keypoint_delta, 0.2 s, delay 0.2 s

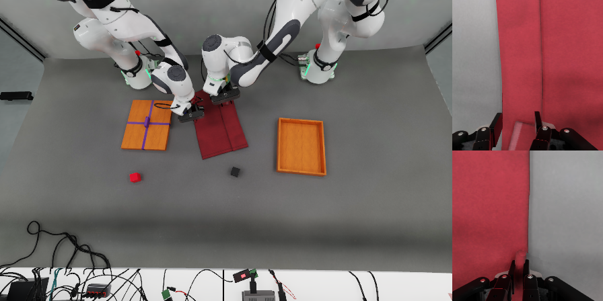R -210 923 523, 0 100 0, -97 0 -26, 12. L -31 822 552, 9 100 1, -96 9 -26, 44. Camera 941, -4 94 34, 100 4 0

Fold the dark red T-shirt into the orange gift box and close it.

R505487501483500495505499501 L613479454498499509492502497
